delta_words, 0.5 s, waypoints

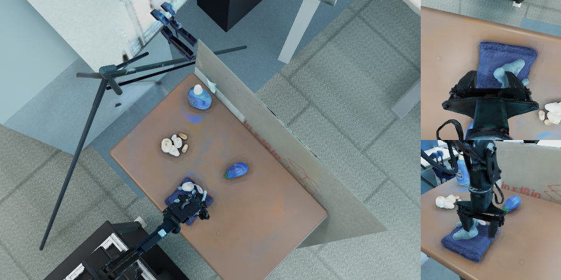R -48 1138 15, -1 100 0, -81 0 58, 45. Camera 1185, 0 98 18, 100 0 0

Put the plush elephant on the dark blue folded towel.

R left 23 up 1 away 18 cw 30 open 1
